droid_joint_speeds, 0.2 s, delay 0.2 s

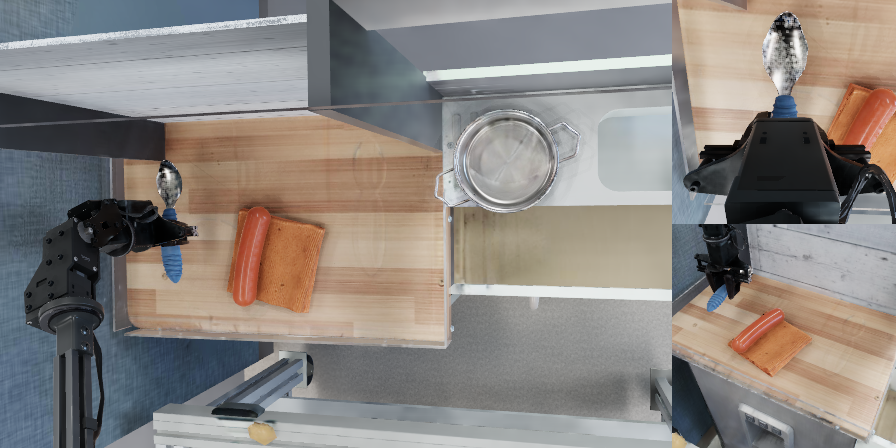R joints 26 18 11 3 59 19, 311 145 58, -3 0 -100, 6 -100 0, 22. Camera 344 -257 719, -4 30 -95, -3 -95 -30

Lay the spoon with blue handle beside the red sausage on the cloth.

[-0.27, -0.26, 0.36, 0.00, -0.09, -0.01, 1.00]
